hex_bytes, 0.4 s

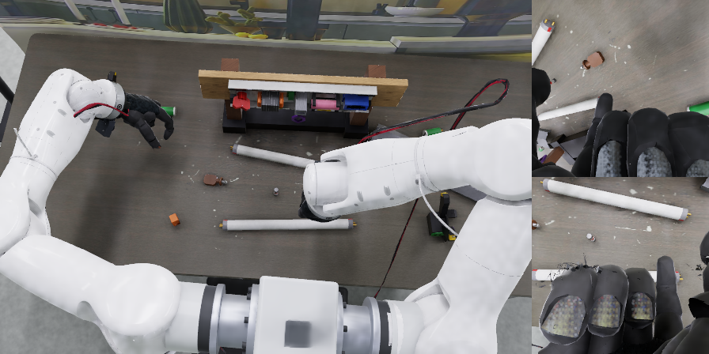R 171 1030 349, 56 52 65, 41 -85 33, 30, tips 0 -136 203, 3 -170 195, 2 -128 109, 15 -127 98, 24 -125 89. L -248 1067 476, 41 59 -70, 23 68 70, 49, tips -27 129 196, -17 186 192, -18 123 105, -6 123 92, 0 126 80. Camera 1253, 1 94 34, 100 -1 0

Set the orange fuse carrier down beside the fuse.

8016ED6669876CB8E9A50800800800800800800800800800800800800800800800800800800800800800715800800800800800800800800800800800800800800800
